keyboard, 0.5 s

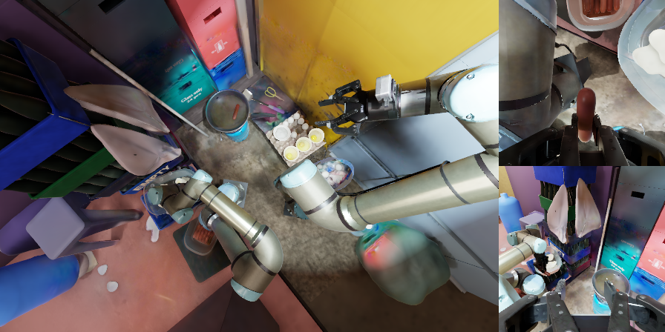R 159 526 207, -82 57 10, 12 1 99, 55. L -333 1024 0, 36 93 11, -85 27 46, 21. Camera 1439, -8 99 11, 100 8 0

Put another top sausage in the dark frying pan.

L> d59 r20 w126 i8 q3 j5 x1
